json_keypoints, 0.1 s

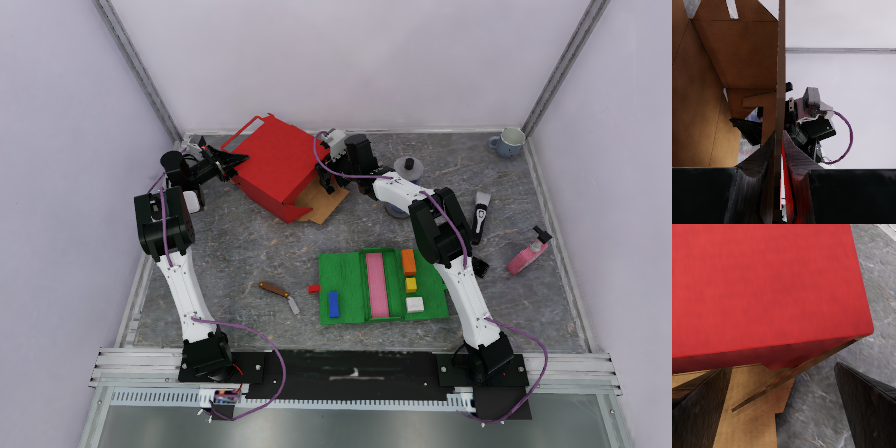R 553 55 43, 60 63 -50, 72 -70 -1, 85. L 549 300 124, 67 -74 -1, 1 -1 100, 3. Camera -153 -5 970, 50 4 -87, 2 -100 -4
{"right": {"points": [481.1, -19.9, 102.6, 515.4, 91.8, 43.4, 590.8, 18.7, 42.4]}, "left": {"points": [468.8, 389.0, 125.4, 549.1, 299.7, 135.3, 549.0, 299.9, 112.7]}}

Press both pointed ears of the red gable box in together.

{"right": {"points": [482.7, -10.9, 92.8, 516.8, 100.8, 33.1, 592.8, 26.6, 32.1]}, "left": {"points": [469.0, 389.0, 125.4, 549.3, 299.7, 134.2, 549.2, 300.0, 114.2]}}
